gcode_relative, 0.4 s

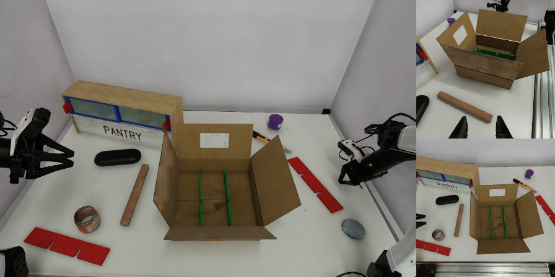R 356 -476 38, 31 14 -94, -38 93 2, 63. L 187 282 274, 30 -86 -42, -94 -34 2, 29. Camera -183 -18 678, 74 0 -67, 2 -100 2

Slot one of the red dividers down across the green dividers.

T1 G91 G1 X-16.4 Y13.1 Z10.1 A-2.0 B4.8 C-2.1 S63.6
T2 G91 G1 X-0.5 Y-0.7 Z0.9 A-0.4 B0.0 C-0.1 S29.7
